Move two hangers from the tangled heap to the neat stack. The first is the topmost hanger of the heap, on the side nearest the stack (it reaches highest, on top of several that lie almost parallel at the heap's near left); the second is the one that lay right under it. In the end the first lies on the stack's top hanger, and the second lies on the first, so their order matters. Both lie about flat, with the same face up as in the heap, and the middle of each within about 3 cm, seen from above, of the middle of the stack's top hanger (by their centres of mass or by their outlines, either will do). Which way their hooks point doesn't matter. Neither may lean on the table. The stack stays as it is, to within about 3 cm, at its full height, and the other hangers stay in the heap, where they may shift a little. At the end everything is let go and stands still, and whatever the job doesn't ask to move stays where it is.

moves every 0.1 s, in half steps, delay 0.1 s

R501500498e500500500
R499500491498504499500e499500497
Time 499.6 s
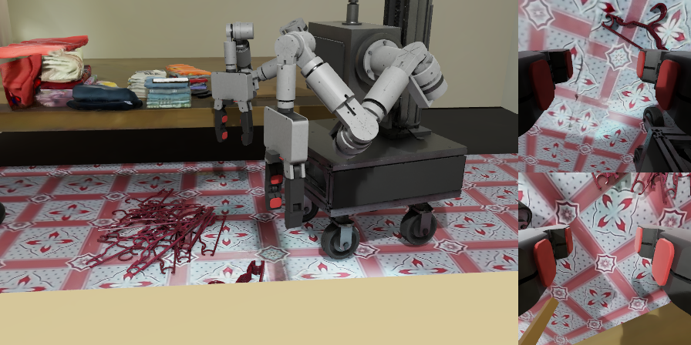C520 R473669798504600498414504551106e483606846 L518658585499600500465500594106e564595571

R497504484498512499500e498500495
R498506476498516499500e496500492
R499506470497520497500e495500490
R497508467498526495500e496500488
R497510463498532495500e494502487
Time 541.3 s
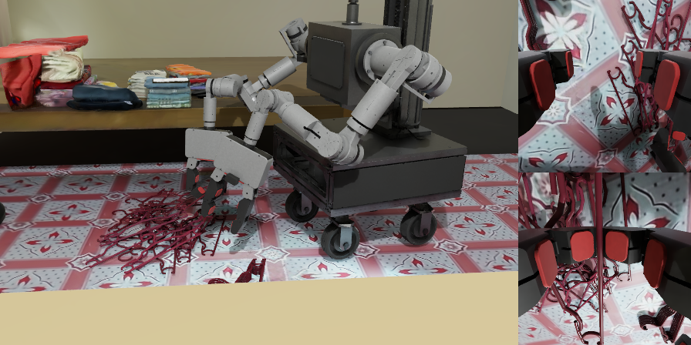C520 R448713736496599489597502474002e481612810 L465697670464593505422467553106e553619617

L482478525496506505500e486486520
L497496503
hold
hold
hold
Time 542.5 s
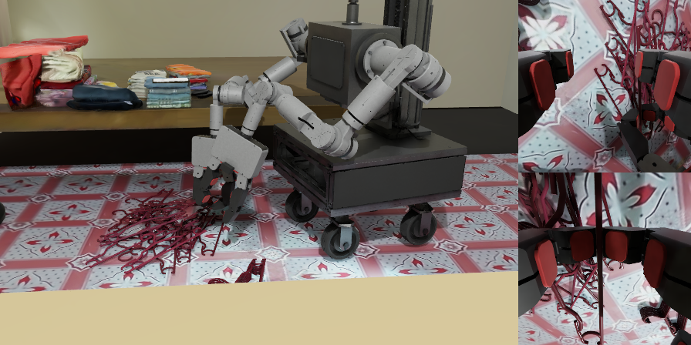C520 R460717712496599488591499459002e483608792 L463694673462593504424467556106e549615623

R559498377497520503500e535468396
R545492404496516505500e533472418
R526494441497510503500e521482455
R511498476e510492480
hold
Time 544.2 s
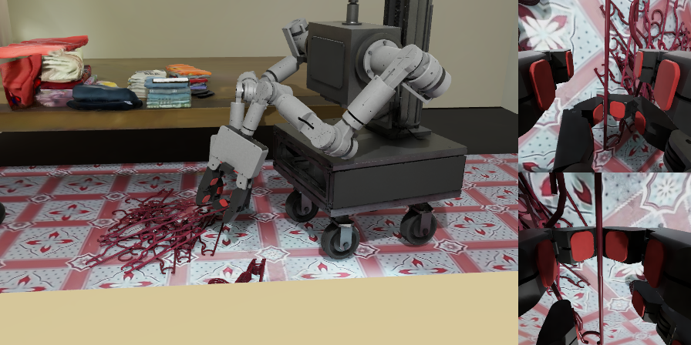C520 R473707691492599487586500448002e489602774 L463694673462593504424467556106e549615623

hold
hold
hold
R502498501 L500500500500500500495
R502496501 L499500502500500500495
R500494500 L500500500500500500489
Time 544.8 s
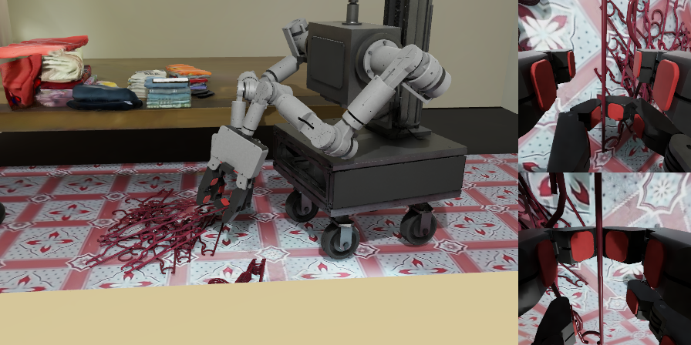C520 R474707691492599487586500448002e489602774 L463694673462593504424467556097e549615623

R502496501 L500500500500500500489e510514519
R502496501e509504493 L500500500500500500489e511516521
R503496499e510506491 L501500503500500500489
R503496499 L502500501500500500489
R502496501 L501502498500500500489
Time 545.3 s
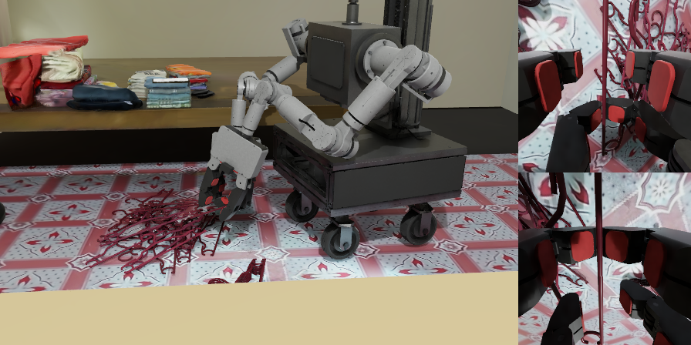C520 R474705691492599487585500448002e489602773 L462694672462592504424466556046e550617625

R502496501 L500502500500500500506
R503494499 L500500500500500500489
R503494499 L500500500500500500505e506508513
R502496501 Le506508513
Re507504494 L500500500500500500489
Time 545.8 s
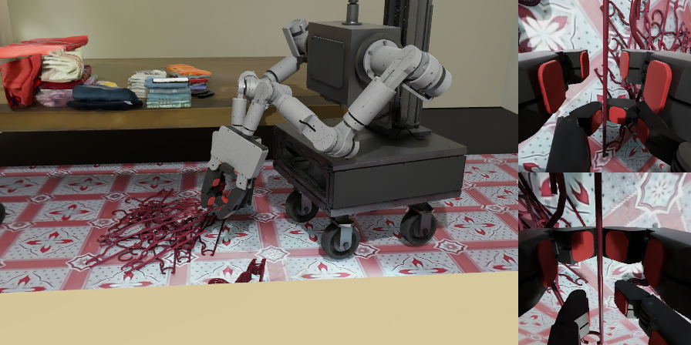C520 R475704691492599487586500448002e489602773 L463694673462593504424467556056e551617626

Re509504493 L500500500500500500495
L500500500500500500489
L500500500500500500489
L500500500500498500489
L500500500500500500489
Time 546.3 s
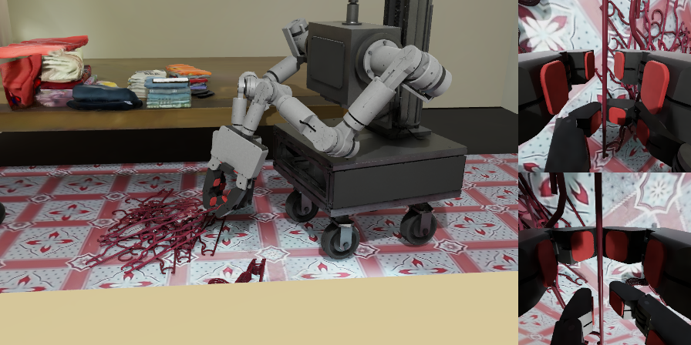C520 R475704691492599487586500448002e490603773 L463694673462593504424467556015e551618626

L500500500500500500493
L500500500500500500489
L500500500500500500496
L500500500500500500494
L500500500500500500496
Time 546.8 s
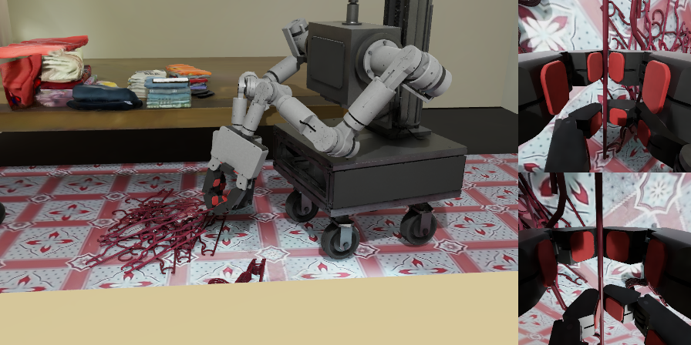C520 R475704691492599487586500449002e490603773 L463695672463593504424467556003e551618626

hold
R498500499502500501505
L500500500500500500505
hold
hold
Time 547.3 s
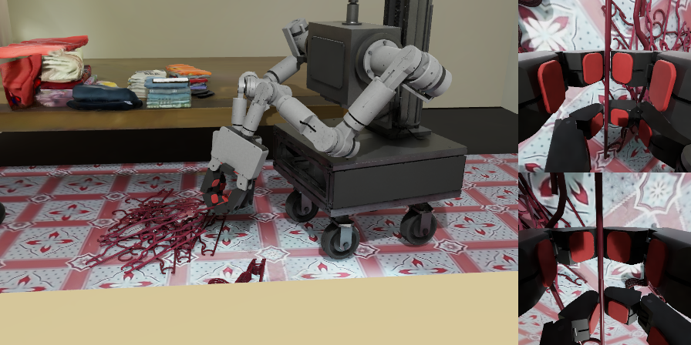C520 R475704691492599487586500449002e490603772 L463695672463593503424467556002e551618626

hold
R500498500500500500540
R500496500500500500540
R499492502500500500524
R501486503
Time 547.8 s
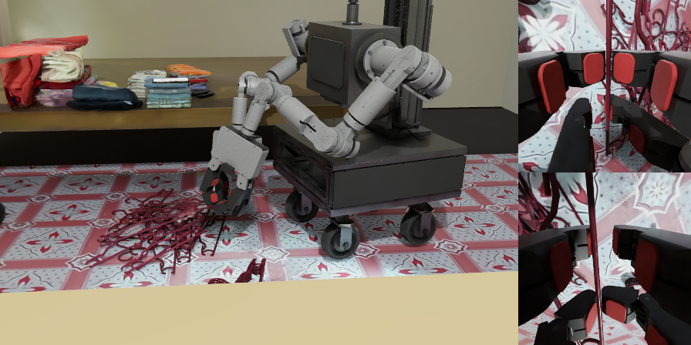C520 R474703691491599488585501448043e490602772 L463695672463593503424468556002e551618626

R501486503
R499486502500498500510
R499486502500498500509
R499486504
R502460505
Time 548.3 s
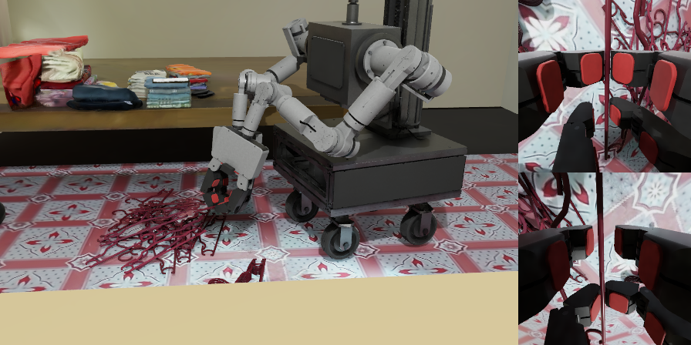C520 R475700691492599487586500449029e489600773 L463695672463593503424468556002e551618626

R505434508500500500510
R505426510e494482493
R505428510e497484490
R504450518500498500540
R505472527500498500540
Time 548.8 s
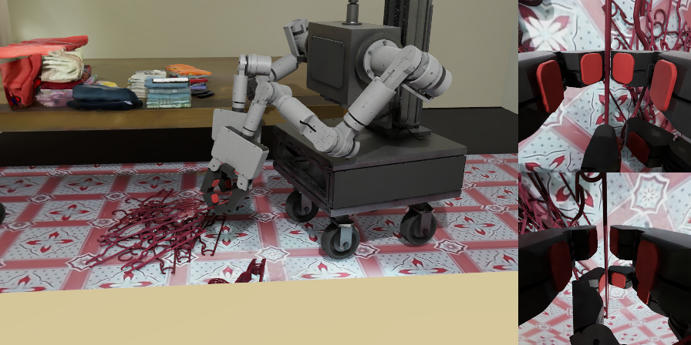C520 R477682694492599486586500449073e486597773 L463695672463593503424468556002e551618626

R506480530500498500535
R505480532502500501540
R504488518502500501509e502510505
R500496504e506510500
hold
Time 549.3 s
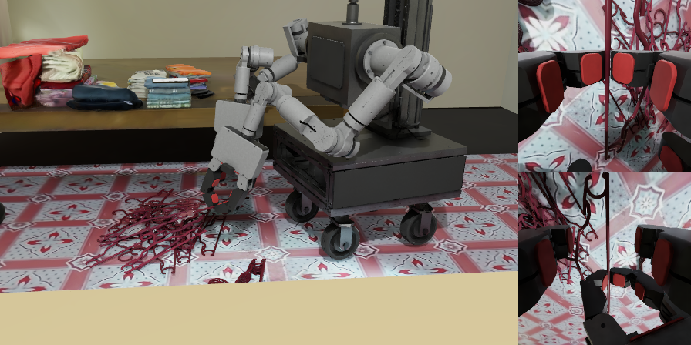C520 R476679701491599488585501447106e485598776 L463695672463593503424468556002e551618626

hold
hold
hold
L505510491501498498500e505506493
L523538468507492494500e521524472
L545570438514484490500e544546444
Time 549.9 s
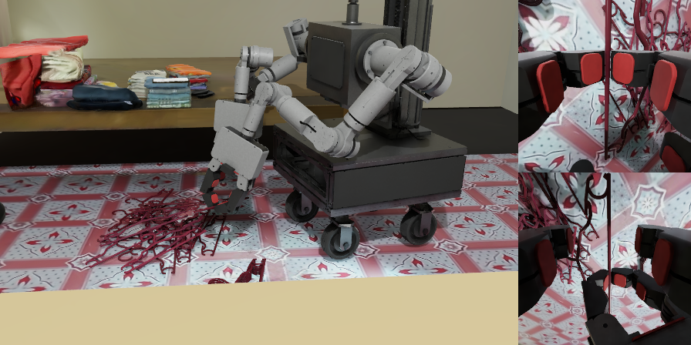C520 R476679701491599488585501448106e485598776 L464697670463593505423466554002e555621622

L563592406518478487500e570558422
L579600380518474485500e590558408
L589594358518470487500e606550399
L593578343514470492500e620538397
L590558339508472496500e622522403
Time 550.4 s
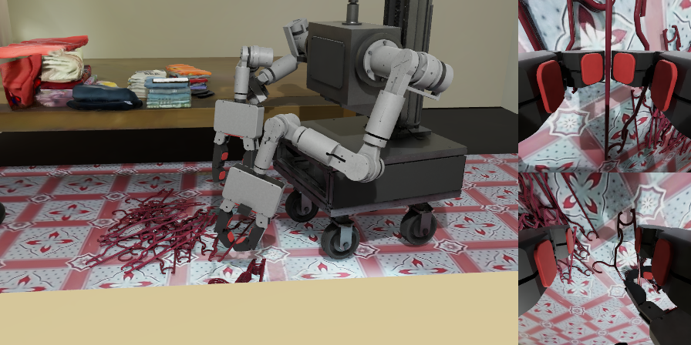C520 R476679701491599488585501448106e485598776 L485721636471595511409469527002e577632601

L583536347503476499500e613504414
L571516368500482500500e597492430
L554504403497488501500e573488448
L533500442497494501500e544490469
L513500477e517496489
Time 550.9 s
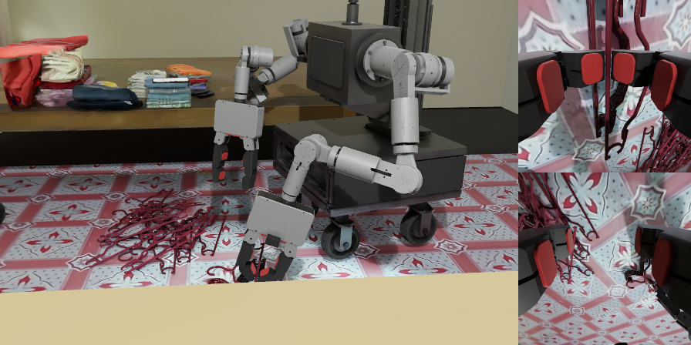C520 R476679701491599488585501448106e485598776 L501725605469595506406468513002e599633584

L503500497
hold
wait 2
L501512503500498500490
L503524503
L503520503
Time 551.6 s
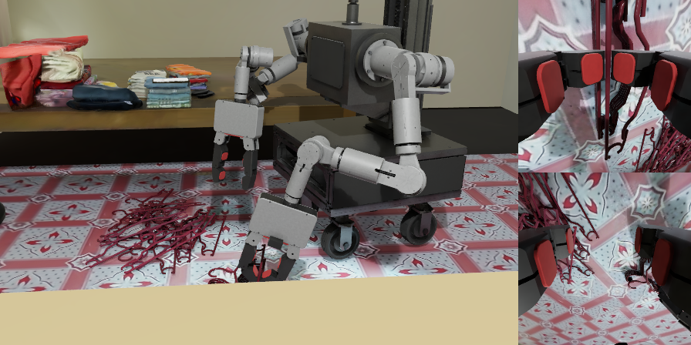C520 R476679701491599488585501448106e485598776 L501727606469595507406468512002e601633583

L502518501
L500518500
L500518500
L502518501
L500508500501500498534
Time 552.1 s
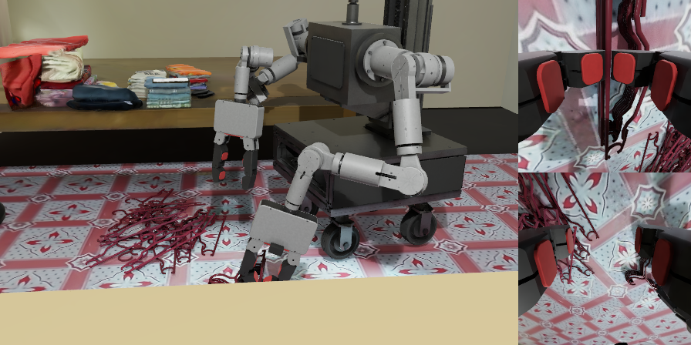C520 R476679701491599488585501448106e485598776 L502732606469595507406468512002e602634584

L500500500501500498534
L499498502500500500525
hold
hold
L500498500500500500506
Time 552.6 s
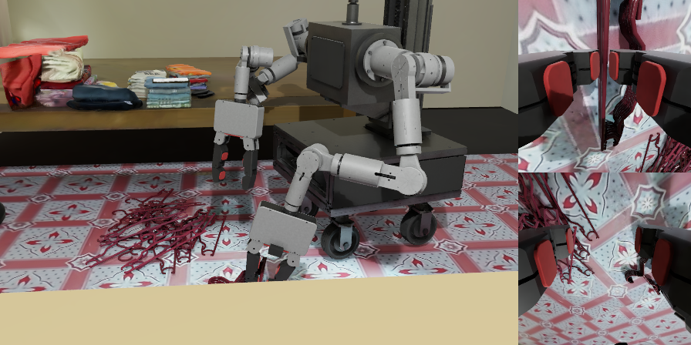C520 R476679701491599488585501448106e485598776 L501732605470595507406469512026e602634584

L503494499500500500509
L504490500
L509474499
L514458497
L510446497500500500511
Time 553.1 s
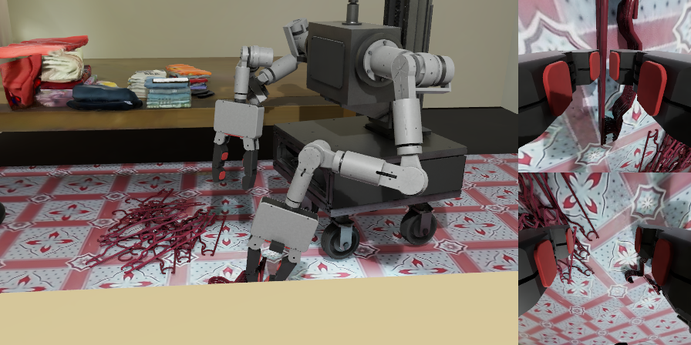C520 R476679701491599488585501448106e485598776 L503726606469595507406468512040e602633583

L503438499
L501442498500500500540
L501450498500500500540
L501452498500500500537
L500450500500500500535
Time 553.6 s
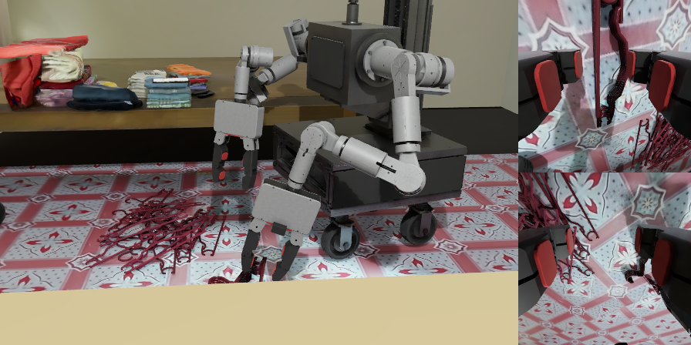C520 R476679701491599488585501448106e485598776 L503712606469595508406468512099e599630580

L500470500500500500508
L500494500
hold
hold
hold
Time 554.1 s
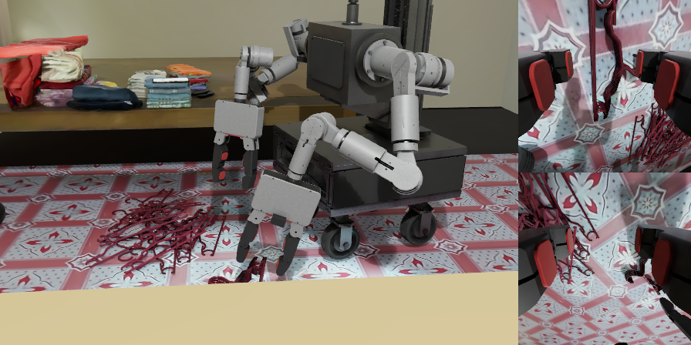C520 R476679701491599488585501448106e485598776 L503708605469595507406468512106e597629579

hold
hold
hold
hold
hold
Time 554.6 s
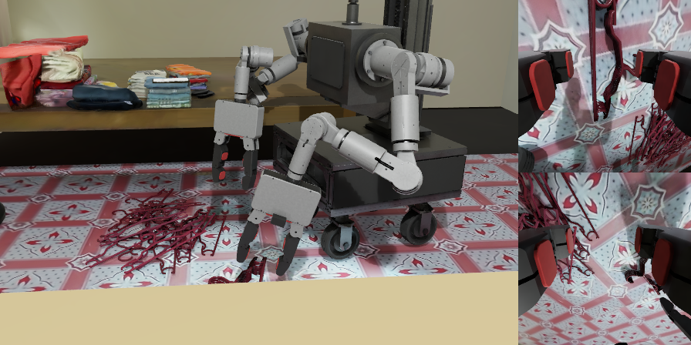C520 R476679701491599488585501448106e485598776 L503708605469595507406468512106e597629579

hold
hold
hold
hold
hold
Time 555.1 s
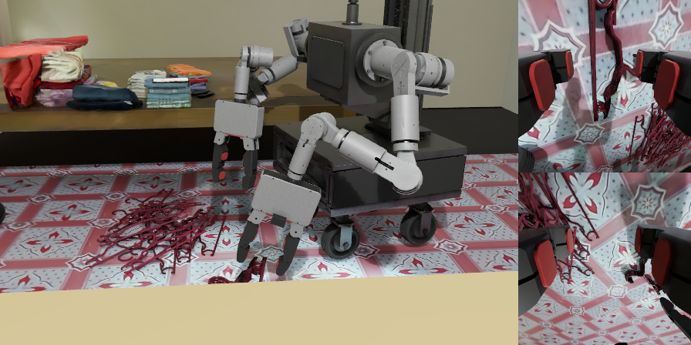C520 R476679701491599488585501448106e485598776 L503708605469595507406468512106e597629579

done
